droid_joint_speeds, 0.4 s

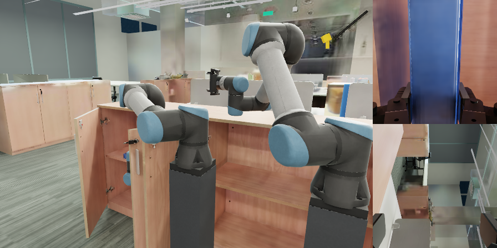R joints -141 -47 91 -224 -69 -90, 478 430 603, 49 87 0, 0 0 100, 85. L joints -123 -10 88 -78 -212 90, 406 734 61, 100 -2 0, 0 1 100, 34. Camera -803 -215 678, 83 51 -22, 53 -85 0

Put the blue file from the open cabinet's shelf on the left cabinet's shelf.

[0.00, 0.00, 0.00, 0.00, 0.00, 0.00, 0.00, -0.03, 0.12, -0.11, -0.01, -0.03, 0.00, 1.00]
